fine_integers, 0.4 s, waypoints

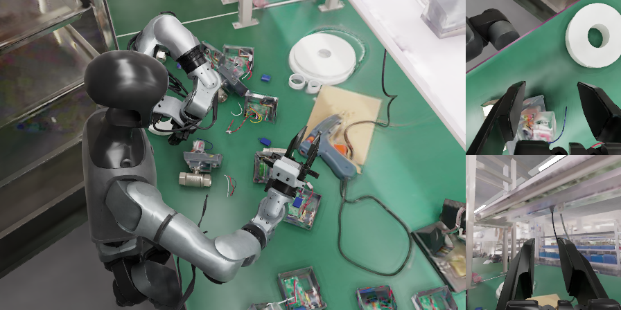R 375 -81 264, 60 54 59, 69 -73 -4, 23. L 124 140 90, -32 34 -88, 55 83 12, 56. Camera 74 -572 972, 15 56 -82, 96 -27 0
37499,-8066,26383,-11122,-3951,-21487,2330,12375,13962,8964,-7379,-26011,-3397,5591

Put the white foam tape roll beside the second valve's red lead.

37510,-8058,26378,-11142,-3935,-21485,2330,10917,22406,5152,-6297,-25418,-1758,5564
